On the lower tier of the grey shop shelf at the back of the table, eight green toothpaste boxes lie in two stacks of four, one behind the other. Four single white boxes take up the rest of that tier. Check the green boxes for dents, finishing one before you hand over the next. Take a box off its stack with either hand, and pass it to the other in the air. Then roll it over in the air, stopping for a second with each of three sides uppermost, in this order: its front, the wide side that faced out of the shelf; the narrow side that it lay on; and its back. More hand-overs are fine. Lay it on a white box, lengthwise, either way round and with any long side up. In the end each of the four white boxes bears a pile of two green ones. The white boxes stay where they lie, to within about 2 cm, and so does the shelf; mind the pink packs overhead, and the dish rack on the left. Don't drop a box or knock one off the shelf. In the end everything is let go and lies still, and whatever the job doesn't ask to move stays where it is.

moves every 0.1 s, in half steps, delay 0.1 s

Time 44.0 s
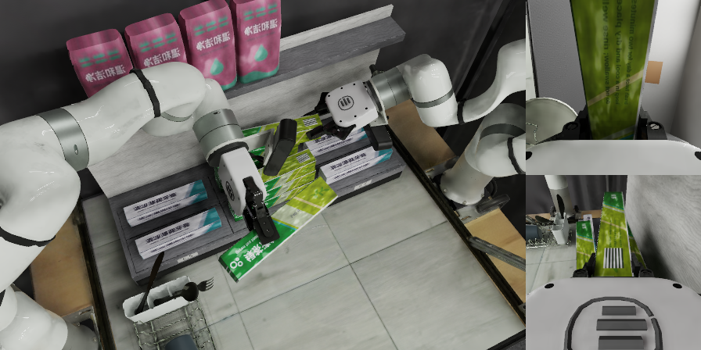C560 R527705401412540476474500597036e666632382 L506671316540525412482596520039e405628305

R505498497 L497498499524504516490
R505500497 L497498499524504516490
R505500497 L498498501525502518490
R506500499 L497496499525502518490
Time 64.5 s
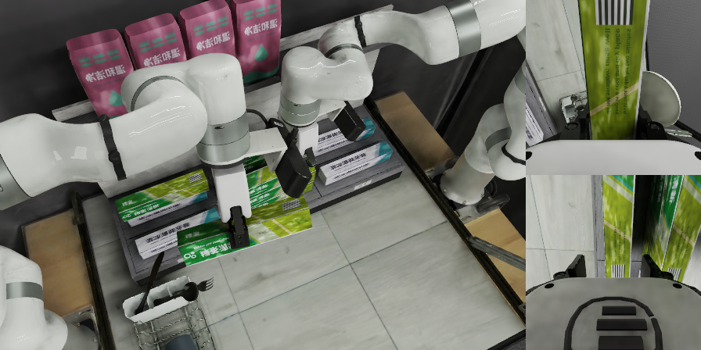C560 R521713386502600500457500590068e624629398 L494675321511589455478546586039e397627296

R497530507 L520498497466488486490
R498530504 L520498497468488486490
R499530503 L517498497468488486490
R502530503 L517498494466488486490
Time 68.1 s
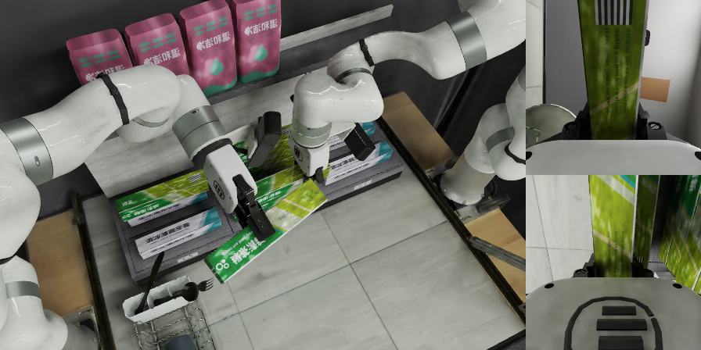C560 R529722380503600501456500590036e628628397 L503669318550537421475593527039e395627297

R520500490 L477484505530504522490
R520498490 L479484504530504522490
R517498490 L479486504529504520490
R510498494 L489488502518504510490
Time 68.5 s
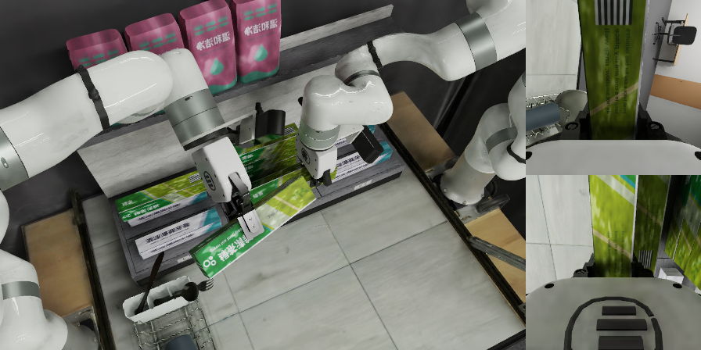C560 R532722379503600501456500590036e632627396 L497667319539561431460579547039e392626295

R510498494 L492488502515504510490
R510494494 L484492505519502516490
R510494494 L489488502519502512490
R520484490 L475480506521504515490
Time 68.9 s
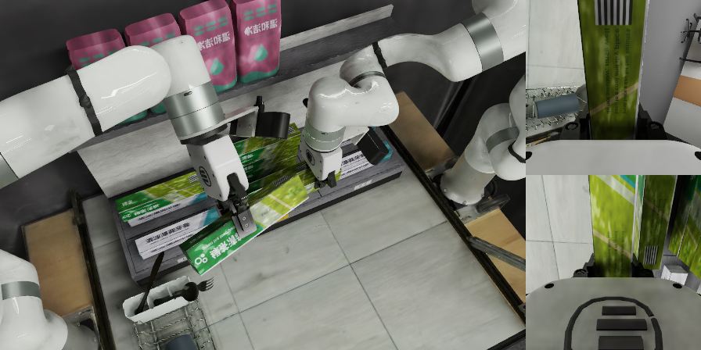C560 R534721378503600501456500590036e635627396 L494666320531572439454568557039e392626295

R530474484 L460472511527504521490
R524474485 L468470510528504518490
R517482490 L479476504521504515490
R509492495 L493488500511502507490
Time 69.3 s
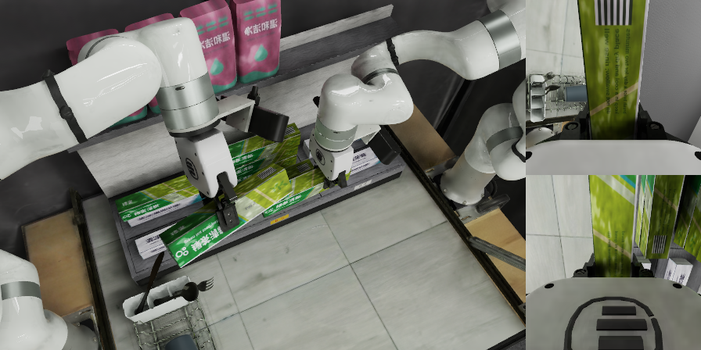C560 R540717375503600501456500590036e639626396 L486662322517586452446549568039e392626294

R501496497 L503494501
R500498500
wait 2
L499510505501500502490e500500500
L488540526508498505490e495500499
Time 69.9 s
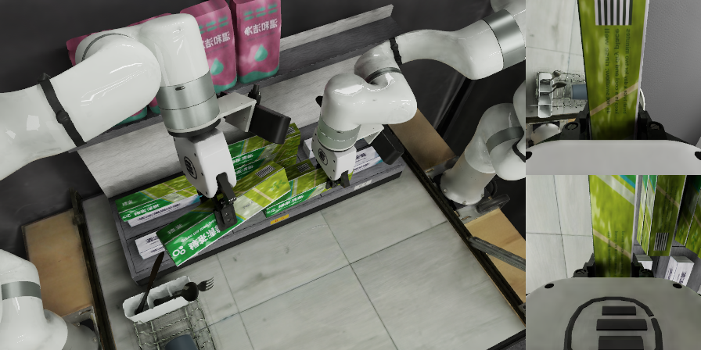C560 R540717375503600501456500590036e640626396 L487661323517587454446547570039e392626294

L473580552514496508490e487500494
L453610569519498512490e478500490
L432632574524502516490e474502488
L417644571525506518490e470502485
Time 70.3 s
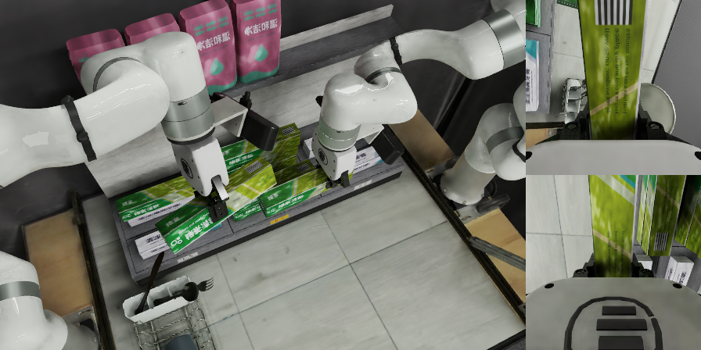C560 R540716375503600501456500590036e640626396 L478682338511595469443531576039e388627292

L405646563526512519490e469502484
L402640550524516520490e471504483
L404626535519520519490e473504483
L416606520515522517490e477504486
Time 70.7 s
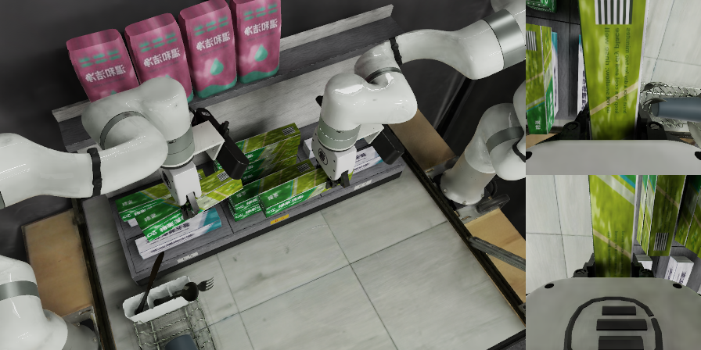C560 R540716375503600501456500590036e640626396 L459710351495599488450508586039e383627289

L435578509512516512490e481504488
L461546501504510507490e488502491
L485518498e496500498
L497504499
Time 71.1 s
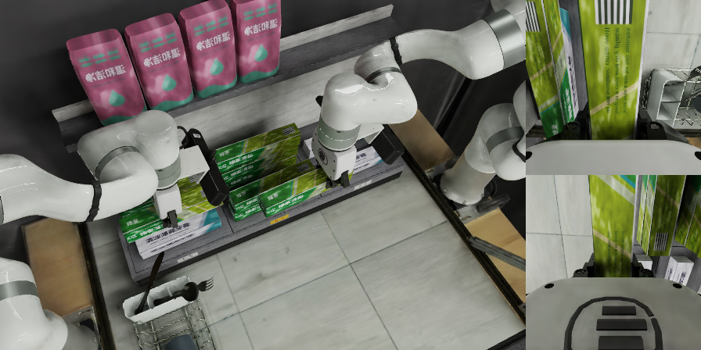C560 R540716375503600501456500590036e640626396 L450721352489599494457501590039e380628287

hold
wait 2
L499512503
L499524503
L496532500
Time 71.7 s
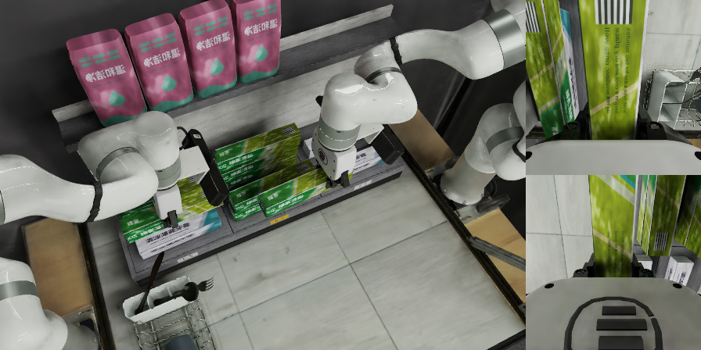C560 R540716375503600501456500590036e640626396 L450723353489599494457500590039e381627288

L496530500
L496530500
L496530500
L494530501
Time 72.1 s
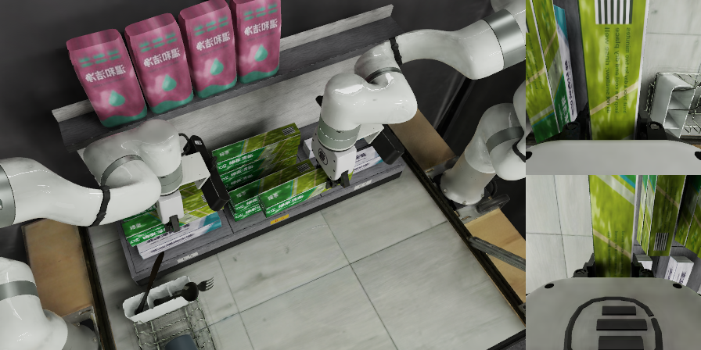C560 R540716375503600501456500590036e640626396 L450729353489599494457500591039e382627289

L494530501
L496530500
L496530500
L496530500
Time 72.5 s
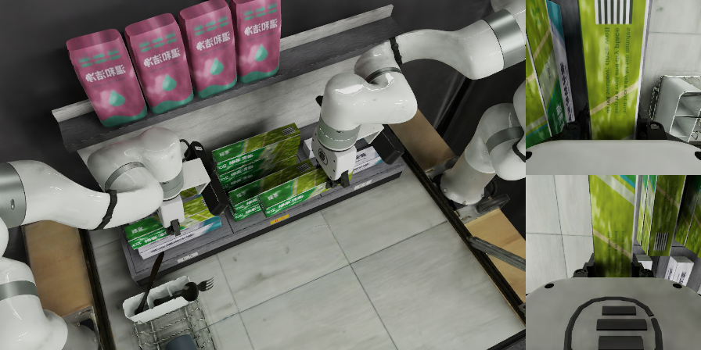C560 R540716375503600501456500590036e640626396 L449735354489599495458500591039e384627290

L497530499
L496524498
L496520498
L499514498
